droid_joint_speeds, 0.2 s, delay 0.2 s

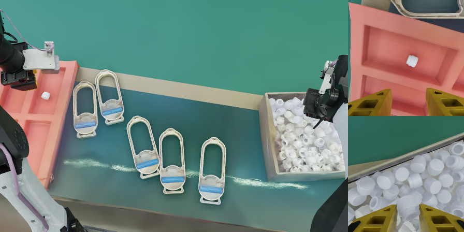R joints -10 106 79 -37 7 -4, 432 -327 110, 40 -19 -90, -16 -98 13, 21. L joints 30 121 110 -75 5 99, 374 432 135, 11 -3 -99, -93 -36 -9, 33. Camera 53 -6 823, 37 7 -93, 17 -98 0

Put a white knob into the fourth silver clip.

[0.21, -0.06, -0.02, -0.24, 0.02, 0.15, 0.81, 0.00, 0.00, 0.00, 0.00, 0.00, 0.00, 0.65]
